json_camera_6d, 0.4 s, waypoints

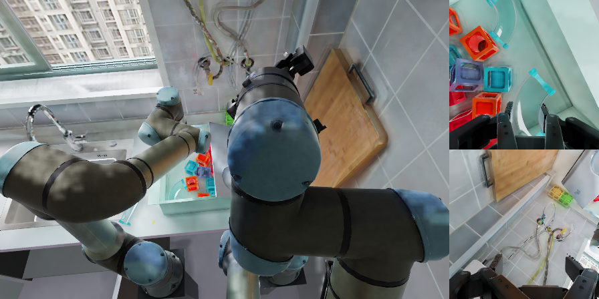R 76 -133 493, 12 -45 89, -76 53 37, 88. L -175 -8 1149, 2 53 84, -90 -35 25, 39. Camera 1266, -2 -54 -84
{"right": {"position": [0.076, -0.133, 0.493], "rotation": [0.639, 0.716, 0.281, -0.761, 0.533, 0.371], "gripper": 0.088}, "left": {"position": [-0.175, -0.008, 1.149], "rotation": [-0.426, 0.770, -0.475, -0.904, -0.349, 0.246], "gripper": 0.039}}

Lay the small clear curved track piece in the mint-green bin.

{"right": {"position": [0.076, -0.134, 0.494], "rotation": [0.640, 0.716, 0.279, -0.760, 0.535, 0.369], "gripper": 0.088}, "left": {"position": [-0.176, -0.002, 1.159], "rotation": [-0.433, 0.767, -0.473, -0.901, -0.354, 0.250], "gripper": 0.000}}
